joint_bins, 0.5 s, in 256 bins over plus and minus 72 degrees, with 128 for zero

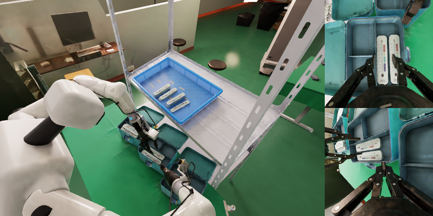R joints 105 -33 -82 48 -44 -79 67, 425 -209 142, 18 69 -70, 12 -73 -68, 0. L joints -123 80 87 -70 83 67 -73, 459 -95 144, 13 -47 -87, -97 -26 0, 44. Camera 178 -517 1047, 44 54 -72, 77 -64 0

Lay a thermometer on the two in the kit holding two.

128 128 128 129 128 128 128 0 112 117 125 117 126 134 105 112
